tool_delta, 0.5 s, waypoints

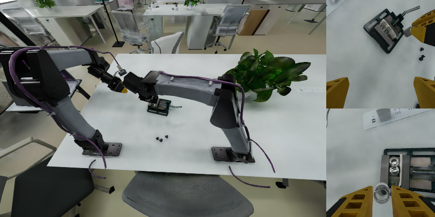R -88 420 366, -9 80 60, 96 24 -18, 19. L -240 402 413, 71 70 -10, 38 -49 -78, 81. Camera 554, -1 83 55, 100 2 0

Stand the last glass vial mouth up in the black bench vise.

R496526511476500477496 L485490492499488552507
